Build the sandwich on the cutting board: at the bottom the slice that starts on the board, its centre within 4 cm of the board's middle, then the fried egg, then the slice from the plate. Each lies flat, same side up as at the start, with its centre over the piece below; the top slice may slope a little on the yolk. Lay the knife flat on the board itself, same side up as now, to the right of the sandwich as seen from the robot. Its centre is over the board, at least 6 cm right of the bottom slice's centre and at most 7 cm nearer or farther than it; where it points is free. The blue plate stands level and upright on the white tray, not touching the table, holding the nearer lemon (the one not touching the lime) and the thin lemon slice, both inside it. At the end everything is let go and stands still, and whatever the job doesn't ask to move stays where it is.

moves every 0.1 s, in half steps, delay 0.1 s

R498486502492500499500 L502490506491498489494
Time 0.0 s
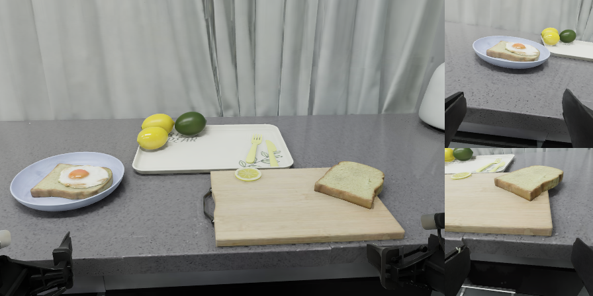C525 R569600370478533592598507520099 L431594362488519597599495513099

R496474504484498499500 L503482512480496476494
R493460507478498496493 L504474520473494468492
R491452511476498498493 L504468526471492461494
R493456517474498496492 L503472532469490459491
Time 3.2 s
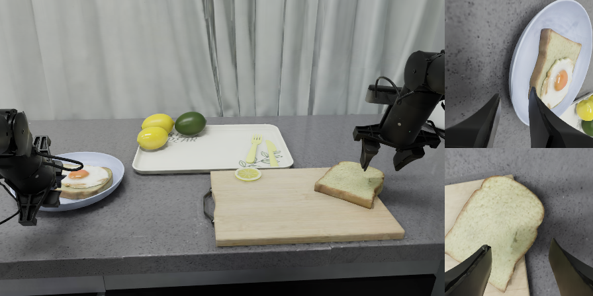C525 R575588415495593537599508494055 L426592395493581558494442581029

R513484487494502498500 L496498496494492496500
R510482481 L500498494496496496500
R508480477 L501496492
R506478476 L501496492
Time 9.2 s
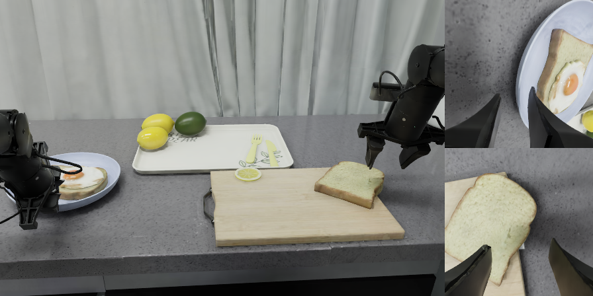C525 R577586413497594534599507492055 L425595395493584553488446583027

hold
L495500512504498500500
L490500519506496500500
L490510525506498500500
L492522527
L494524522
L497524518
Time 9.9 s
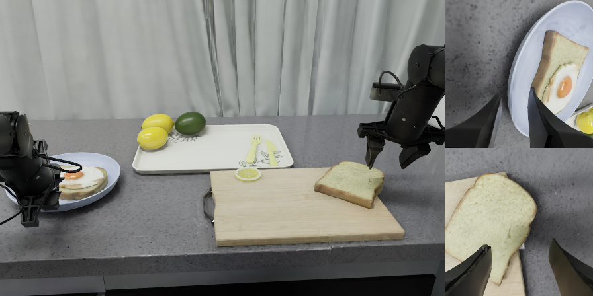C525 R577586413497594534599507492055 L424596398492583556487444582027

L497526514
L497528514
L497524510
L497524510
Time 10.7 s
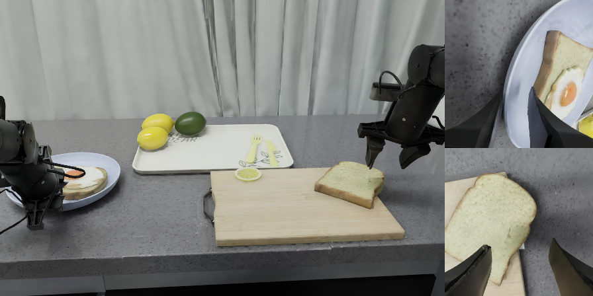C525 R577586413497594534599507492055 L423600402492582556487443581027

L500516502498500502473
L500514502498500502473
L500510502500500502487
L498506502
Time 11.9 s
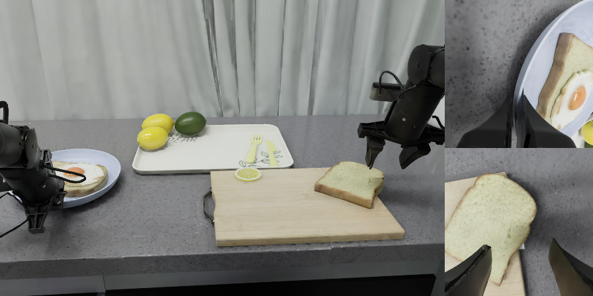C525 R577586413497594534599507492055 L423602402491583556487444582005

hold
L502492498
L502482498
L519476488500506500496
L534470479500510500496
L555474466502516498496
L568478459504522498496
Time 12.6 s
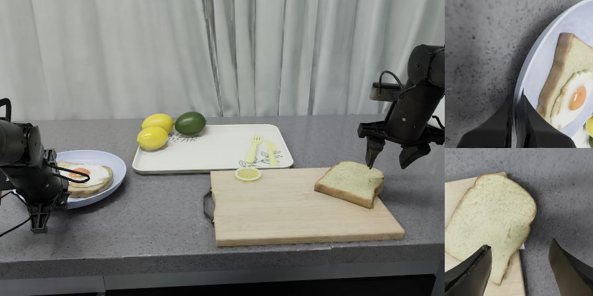C525 R577586413497594534599507492055 L426601400494584554490445583005

L551484470504516498496
L553486470504516500496
L561486467504516498496
L546486474502512498496
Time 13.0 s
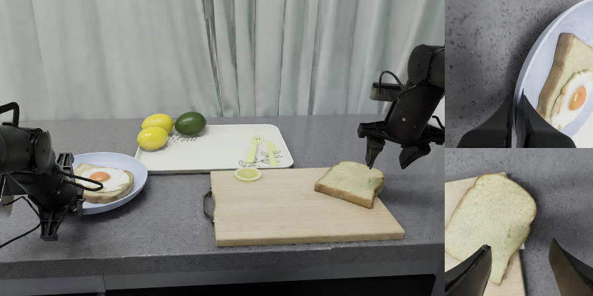C525 R577586413497594534599507492055 L438600393501583555501445583005

L542488475502512498496
L540488475502512498496
L542490475502512498496
L530490480502508498496
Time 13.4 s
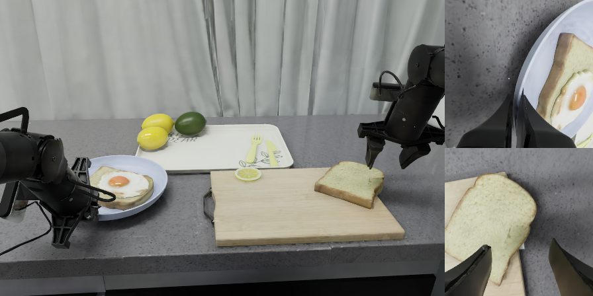C525 R577586413497594534599507492055 L444600389505583555507445583004

L523494486502506500496
L519498488502504500496
L517500489502504500496
L515498491
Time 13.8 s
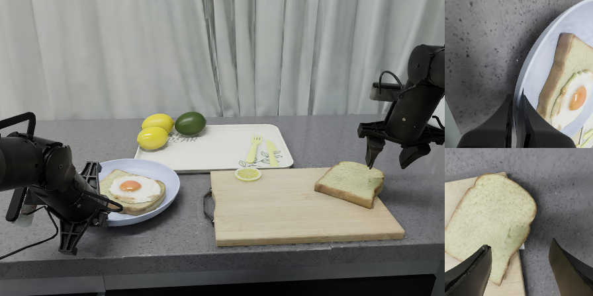C525 R577586413497594534599507492055 L449601386507584554511445583004

L514496495504504498496
L512498499
L508500501
L506500502
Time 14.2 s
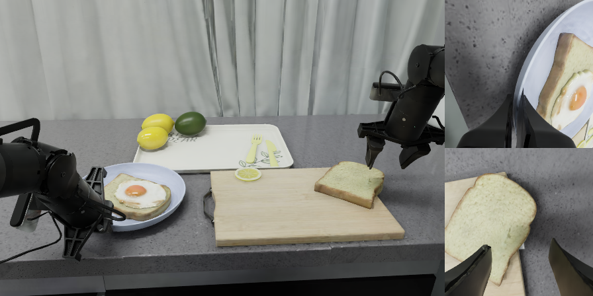C525 R577586413497594534599507492055 L451602385509583555512445582004

hold
L500500502
L498500500500500500520
L498500500500500500520
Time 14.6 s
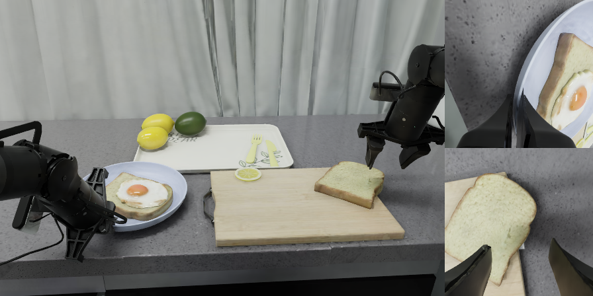C525 R577586413497594534599507492055 L452602385509583556512444582009

L498500500500500500514
hold
L496502498
L496504496
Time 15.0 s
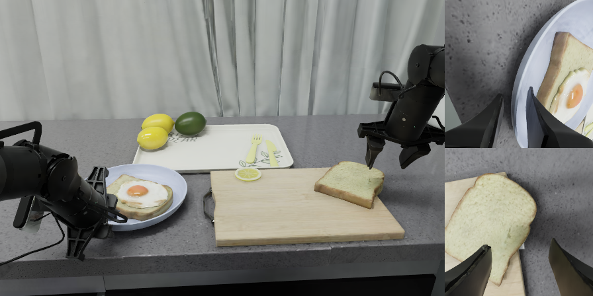C525 R577586413497594534599507492055 L452602386510582556512443581023

L496502496
L498502498
hold
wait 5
L497488490
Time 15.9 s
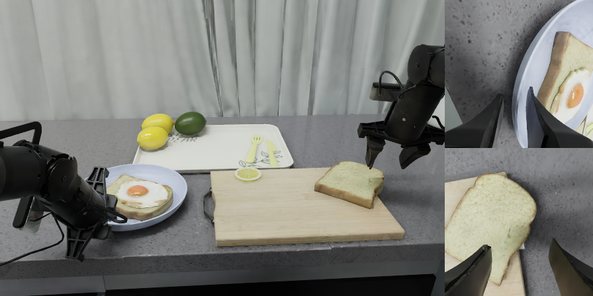C525 R577586414497594534599507492055 L452602385510582556513443581023

L496474480
L497444466
L501420458500502502500
L518420481501516510524
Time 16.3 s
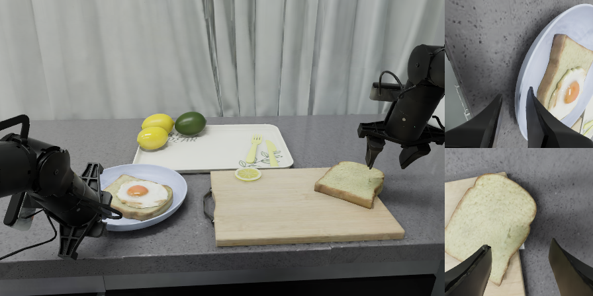C525 R577586414497594534599507492055 L451595381509582556512443582023

L536432507503528516524
L550446532504536522534
L555456545504540526523
L554474549504540528511
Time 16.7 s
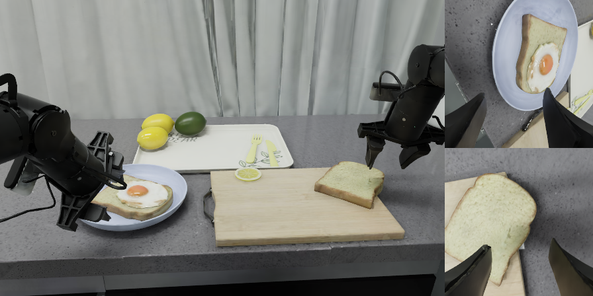C525 R577586414497594534599507492055 L458583383512582557529443576068

L552484548504540530500
L554492549506540529500
L554494551506542529500
L554496551506542529500
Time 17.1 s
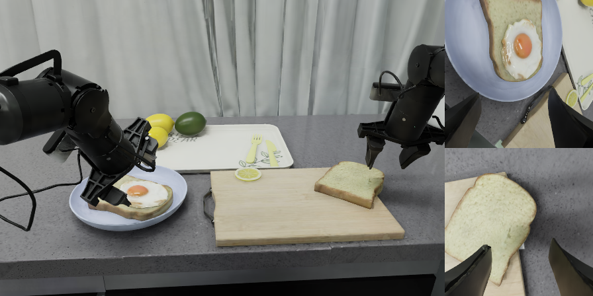C525 R577586414497594534599507492055 L466582389513583554550447569069

L556494553508542529500
L558494551510542529500
L556492551510542529500
L556490551510542527500
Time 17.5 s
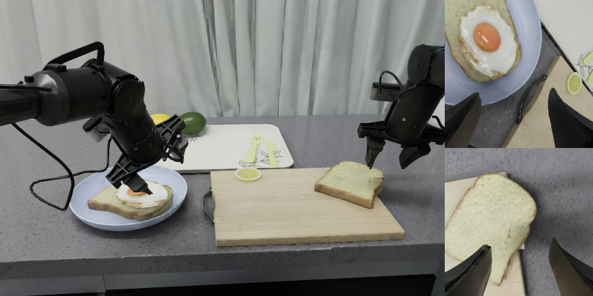C525 R577586414497594534599507492055 L476583397514584552571455554069

L554488551510542527500
L554488547510542527500
L555486545510542527500
L557484545510542525500
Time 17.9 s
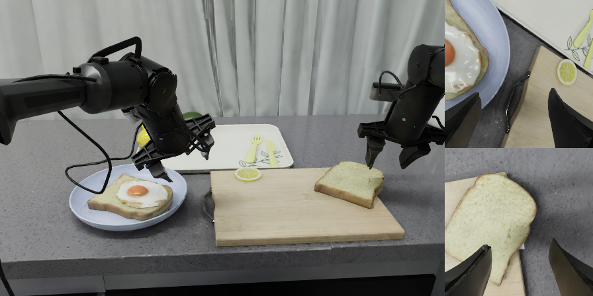C525 R577586414497594534599507492055 L486584407514585551588466533069

L555482543510542525500
L555484541510542525500
L555484539510542523500
L555488541510542523500
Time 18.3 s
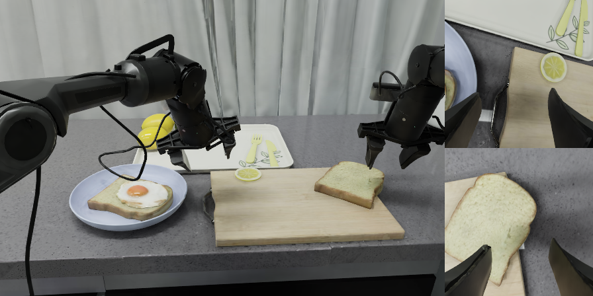C525 R577586414497594534599507492055 L494585414514586550596477513069

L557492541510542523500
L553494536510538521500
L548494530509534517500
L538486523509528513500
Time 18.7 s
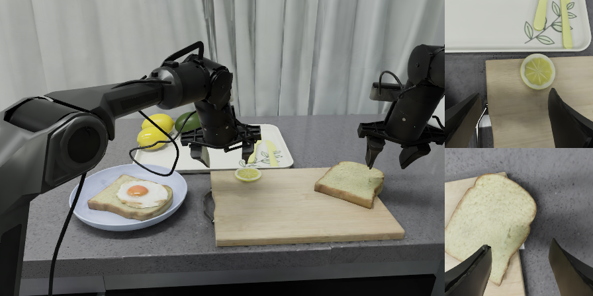C525 R577586414497594534599507492055 L503590421513587548599490491069

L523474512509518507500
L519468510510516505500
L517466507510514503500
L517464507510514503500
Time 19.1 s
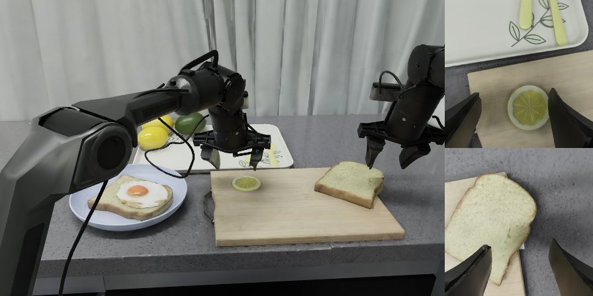C525 R577586414497594534599507492055 L507594425513588546598496480069

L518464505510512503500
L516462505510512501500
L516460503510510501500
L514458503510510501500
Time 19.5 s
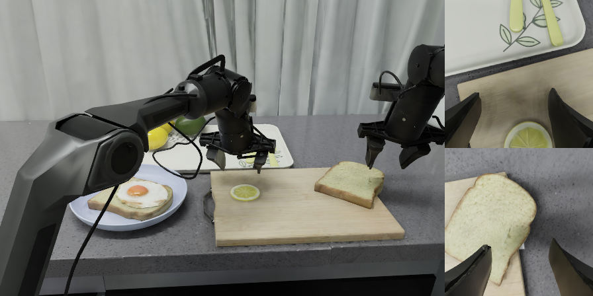C525 R577586414497594534599507492055 L510597427512588546597500474069

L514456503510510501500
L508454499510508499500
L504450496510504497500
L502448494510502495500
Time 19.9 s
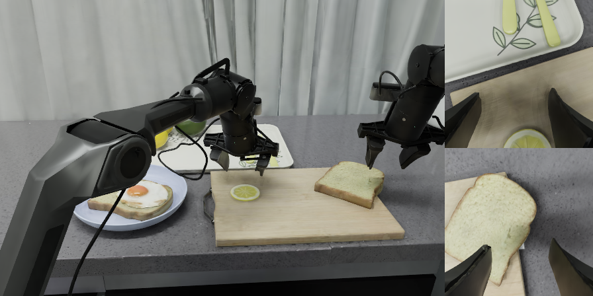C525 R577586414497594534599507492055 L511598428512588545595502470069

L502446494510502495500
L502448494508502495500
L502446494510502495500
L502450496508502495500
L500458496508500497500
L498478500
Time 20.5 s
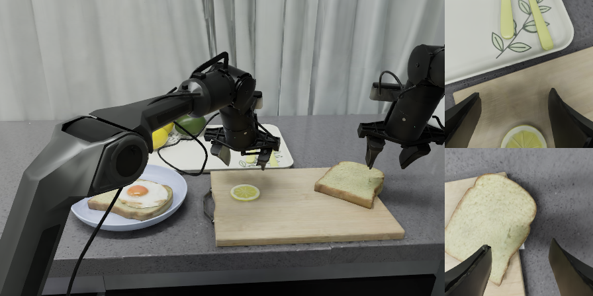C525 R577586414497594534599506492055 L512593427515586548595501469069

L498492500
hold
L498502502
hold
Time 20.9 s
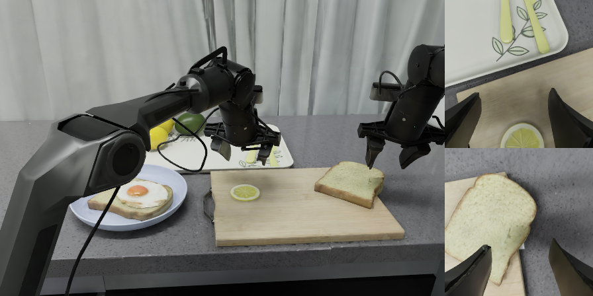C525 R577586414497594534599506492055 L512591427515586549595501469069

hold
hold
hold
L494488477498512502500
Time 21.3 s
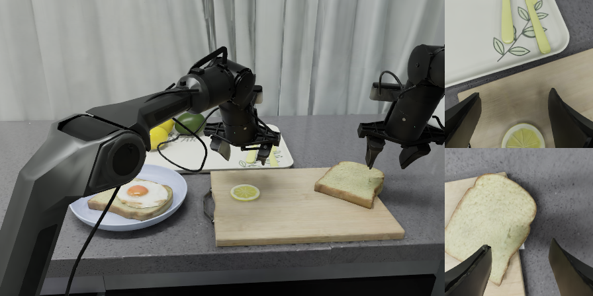C525 R577586414497594534599506492055 L512591427514586549595502470069

L490476453496524504500
L493478457496524502500
L496486453496526500500
L494502451494528502500
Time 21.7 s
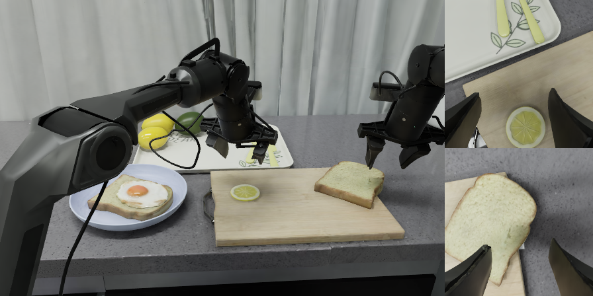C525 R577586414497594534599506492055 L510587421518587547591503459069

L495508459494524502500
L500512470496520498500
L502518476498516498500
L502520480498514498500
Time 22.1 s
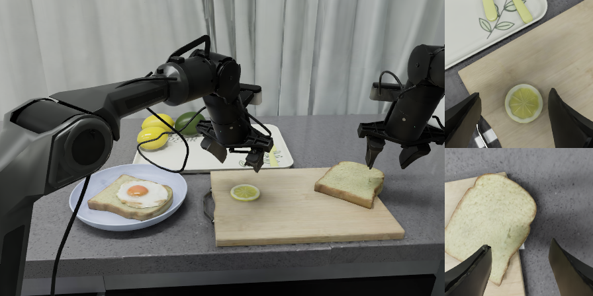C525 R577586414497594534599506492055 L508588415520588542586504449069

L503520484498512496500
L505516488498510496500
L505516488496510496500
L505518490496508496500
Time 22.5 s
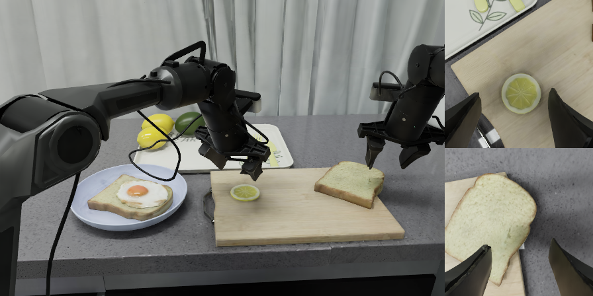C525 R577586414497594534599506492055 L508590411523589540582505443069

L503518488496508496500
L505516492498506496500
L506512498
L508508503
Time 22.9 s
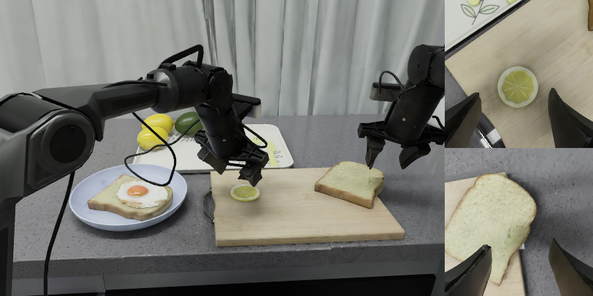C525 R577586414497594534599506492055 L507591409524589539580505440069

L506508502
L506508502
L506508502
L506508502
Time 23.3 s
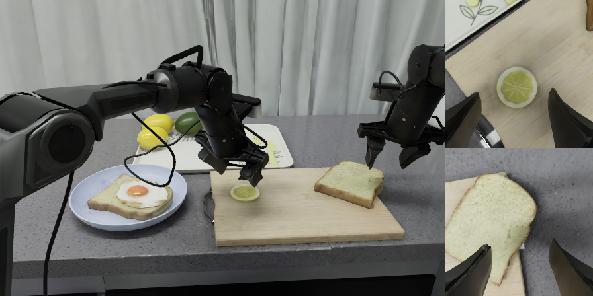C525 R577586414497594534599506492055 L508591409525589539580504440069

L502508502
L500506502
L500506500
L500506500
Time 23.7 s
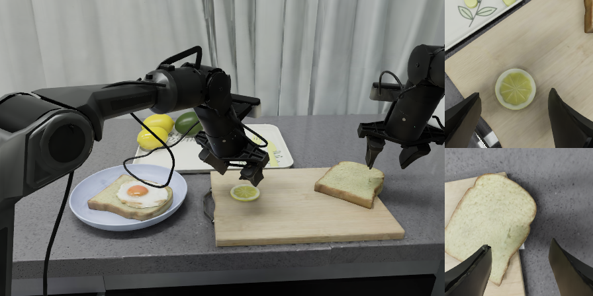C525 R577586414497594534599506492055 L508592409526588539580503440069

L502506500
L502506500
L500504500
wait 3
L504506502
L506512504
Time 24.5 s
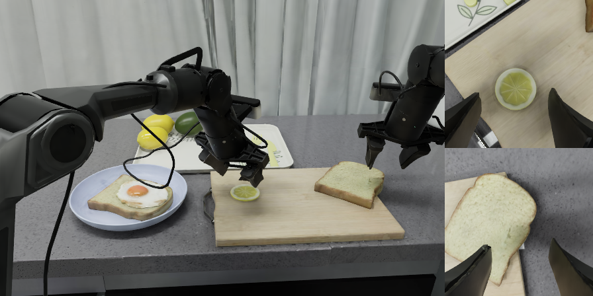C525 R577586414497594534599506492055 L508592409526589539580503440069

L505514506
L505514506
L505514506
L506514504
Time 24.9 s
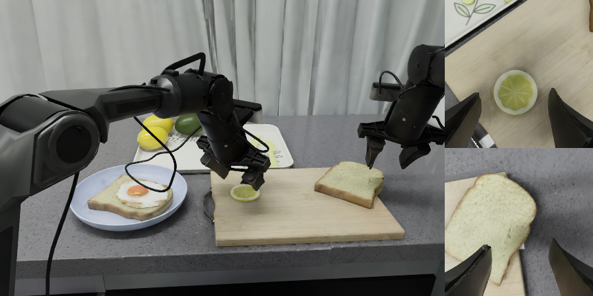C525 R577586414497594534599506492055 L509595410526589538580503440069

L506514504
L504512504
L504512504
L502512502
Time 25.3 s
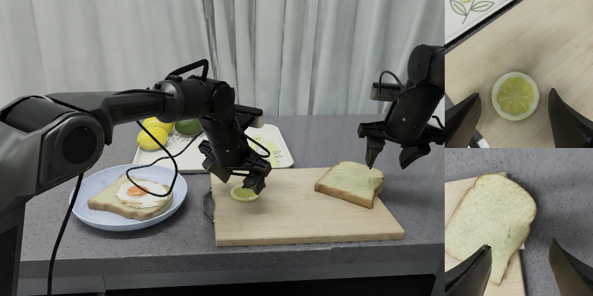C525 R577586414497594534599506492055 L510598411526589538580503440069

L502512500
L502512500
L502512500
L500512500
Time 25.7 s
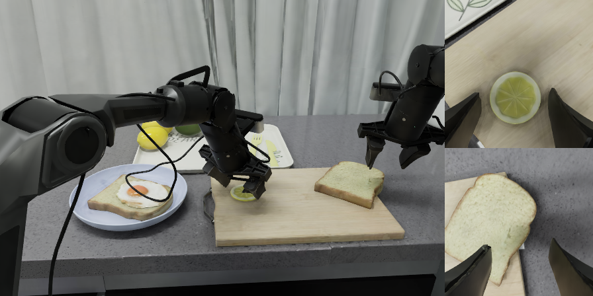C525 R577586414497594534599506492055 L510600411526589538580503440069

L500512500
L500514500
L500512502
L500512502
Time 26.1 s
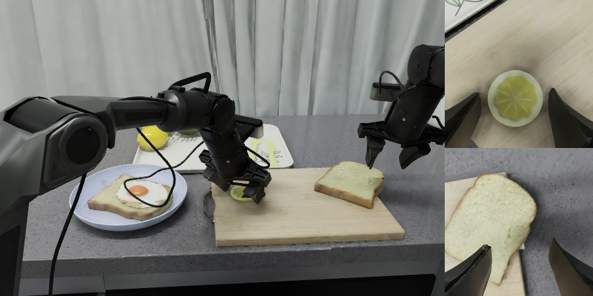C525 R577586414497594534599506492055 L510603411526589538580503440069

L500514500
L500500500
L500500500500500500500
hold
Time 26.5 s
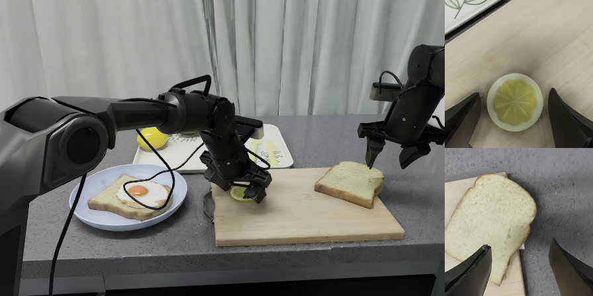C525 R577586414497594534599506492055 L510603412527588540580503440069

hold
L500502498500500500495
L500502498500500500495
L498502498500500502495
L498502498500500502495
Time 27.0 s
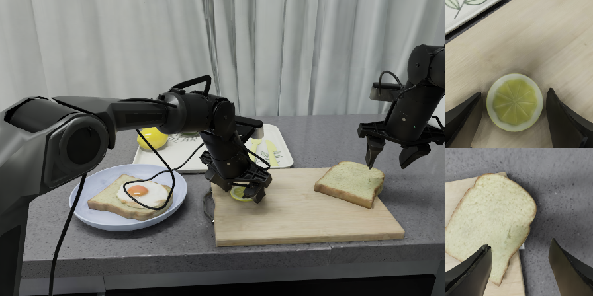C525 R577586414497594534599506492055 L510603412527588540580503440064

L498502500500500502495
L496500500500500502495
L496502500500500502495
L498502500498500502495
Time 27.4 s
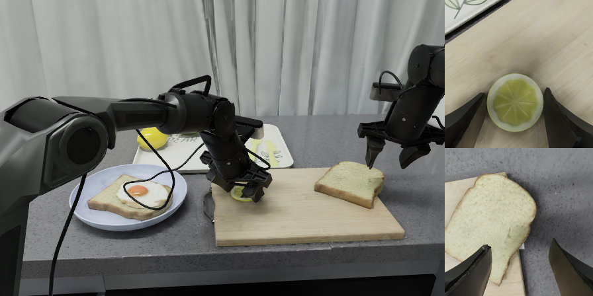C525 R577586414497594534599506492055 L510603412527588540580502440058

L498502500498500500495
L498500498500500500495
L498500498500500502495
L500502498500500500509
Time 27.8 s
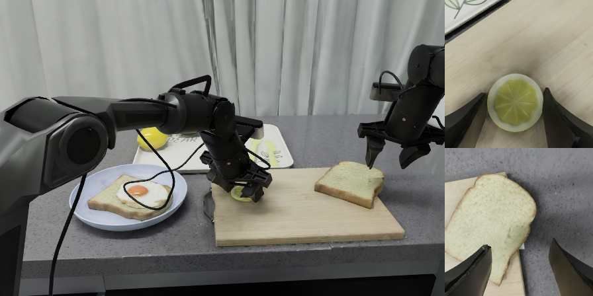C525 R577586414497594534599506492055 L510603412527588540580502440056

hold
hold
hold
R525504518500510500500 L498492498
R547506536502518500500 L498482498
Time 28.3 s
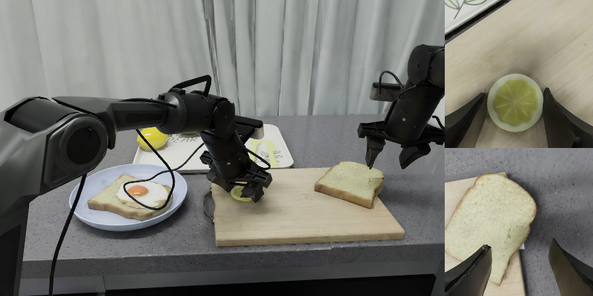C525 R578586414497594534599506492055 L510603412527588540580503440057

R545506536502518500500 L498482498
R553504540502522500500 L490456497
R560500547502526500500 L482432497500498500500
R551498538502522500500 L486432499
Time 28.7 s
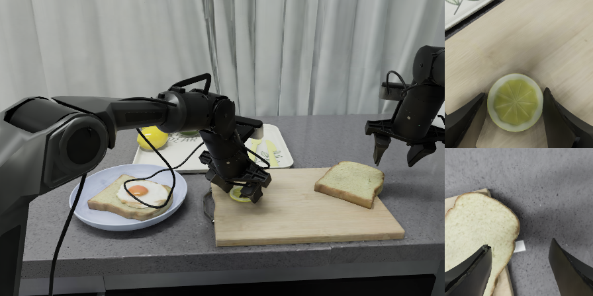C525 R585588421500594535598506481055 L509601411525590537580503440057

R553506536502524500500 L470422500506494497500
R555514539502524500500 L454420498506490495500
R549512534502520498500 L456428498506490495500
R534520523502514498500 L444440495506488497500
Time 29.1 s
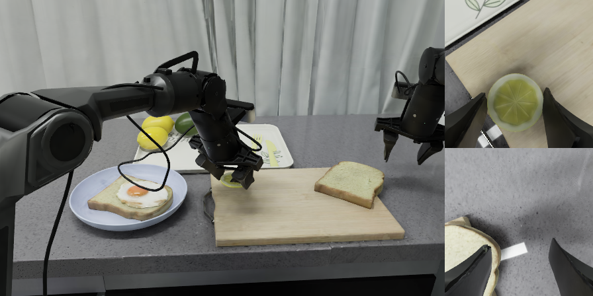C525 R592590426504594534596507471055 L504593410524589538582503443057

R519526510502508498500 L432454492504486496500
R512524505 L432462494504486496500
R508526499 L426468494504484496500
R504524496 L422476494506482497500
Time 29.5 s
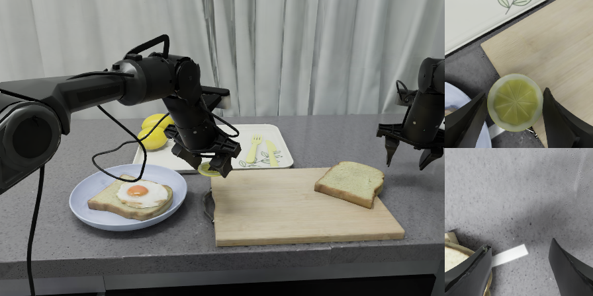C525 R595596429505594534594506468055 L492587409521589541586503450057

R504518496 L426482494506484497500
R500512494 L426484498506484497500
R495508494 L426484500508484495500
R493504493 L432486500508484495500
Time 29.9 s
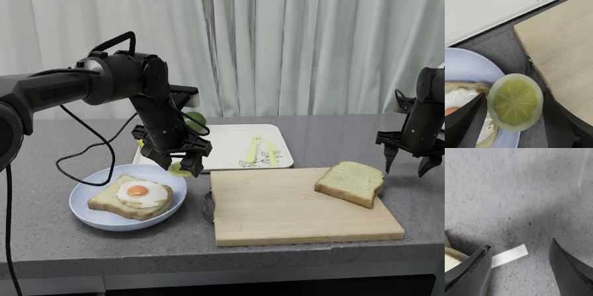C525 R595599429506594534594506467055 L480586406517589543591503458057

R479500488 L430488500508484495500
R465496483 L428488500506484495500
R461492481 L434490503506486495500
R458486478 L432490502506486497500
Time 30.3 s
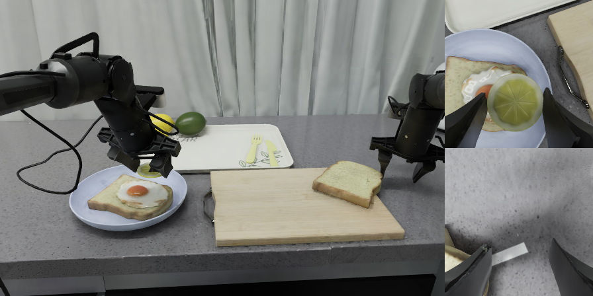C525 R591601427506594532594506467055 L466586404513588545594503467057

R456486478 L428492500506486497500
R460486479 L434494503506486497500
R460486479504500500500 L432494502506486495500
R460486479 L428494502508484495500
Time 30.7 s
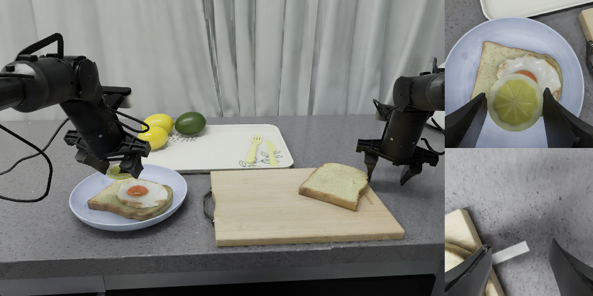C525 R583601424506594533594506467055 L452585402508588547597504476057

R463488481 L432494502508486495500
R461488481 L429494504506484497500
R460490479 L425496504506484497500
R462490479 L431498504506486497500
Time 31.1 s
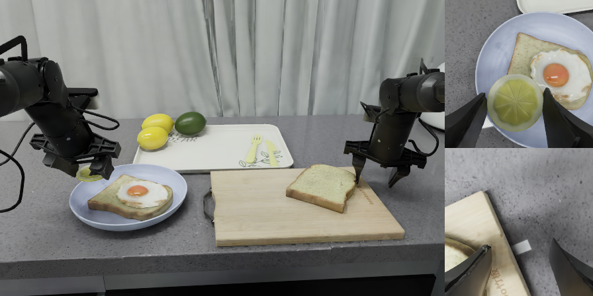C525 R576601422505594533594506467055 L440585401505587549599503484057

R462490479 L430502502506486497500
R460490477 L425504504506484497500
R464490477 L431506506506486497500
R464490477 L431512506506486495500
